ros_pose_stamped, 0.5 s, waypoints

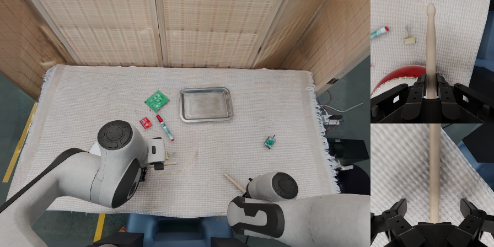R 283 -283 19, 0 0 -100, -77 64 0, 85. L 342 125 183, -1 -1 -100, -99 -16 1, 15. Camera 219 -14 889, 38 1 -92, 5 -100 2
right_pose: {position: {x: 0.2831, y: -0.2826, z: 0.0192}, orientation: {x: -0.422, y: 0.907, z: 0.000, w: 0.002}}
right_gripper: {position: 0.0849}
left_pose: {position: {x: 0.3420, y: 0.1247, z: 0.1827}, orientation: {x: 0.762, y: -0.647, z: 0.000, w: 0.004}}
left_gripper: {position: 0.0148}

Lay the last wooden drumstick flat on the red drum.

right_pose: {position: {x: 0.2827, y: -0.2826, z: 0.0191}, orientation: {x: -0.422, y: 0.907, z: 0.001, w: 0.001}}
left_pose: {position: {x: 0.3401, y: 0.2339, z: 0.1994}, orientation: {x: 0.652, y: -0.759, z: 0.000, w: 0.000}}
left_gripper: {position: 0.0000}
